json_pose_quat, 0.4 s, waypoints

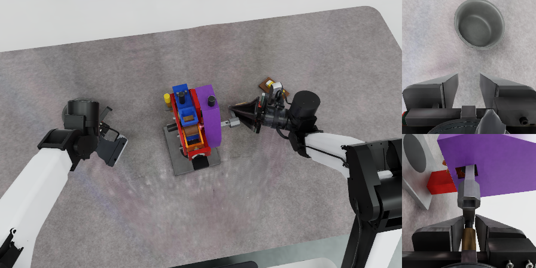R 482 -141 110, 40 91 -9, 17 2 99, 15. L 483 251 90, 49 23 -84, 70 -68 22, 29. Camera 162 1 748, 38 -6 -92, -16 -99 0
{"right": {"position": [0.482, -0.141, 0.110], "rotation": [0.093, 0.205, 0.709, 0.668], "gripper": 0.015}, "left": {"position": [0.483, 0.251, 0.090], "rotation": [0.002, -0.873, -0.399, -0.280], "gripper": 0.029}}

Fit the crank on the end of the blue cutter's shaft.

{"right": {"position": [0.481, -0.132, 0.112], "rotation": [0.090, 0.212, 0.708, 0.667], "gripper": 0.000}, "left": {"position": [0.482, 0.252, 0.090], "rotation": [-0.003, -0.873, -0.397, -0.283]}}
